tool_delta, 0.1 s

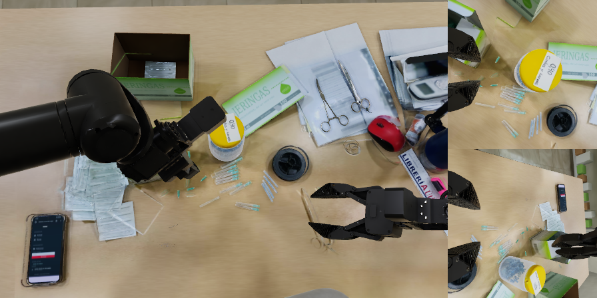R 182 787 70, -76 64 10, 13 0 99, 49. L -79 808 181, 16 97 17, 59 5 -80, 27. Camera 967, 0 97 24, 100 0 0

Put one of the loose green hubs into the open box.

R500500500500500500501 L489531564497494491487
